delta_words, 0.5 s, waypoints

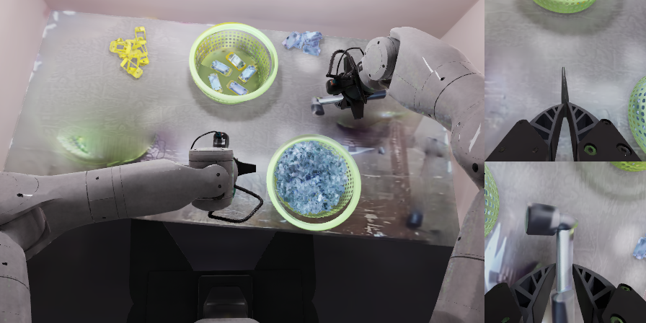R 289 794 401, -13 98 15, -15 -17 97, 21. L -1 818 224, 10 93 34, 99 -10 -2, 11. Camera 869, 4 96 27, 100 -4 0

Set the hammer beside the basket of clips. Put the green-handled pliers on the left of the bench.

R left 7 up 6 near 5 cw 3 close 21 L left 12 up 1 close 11
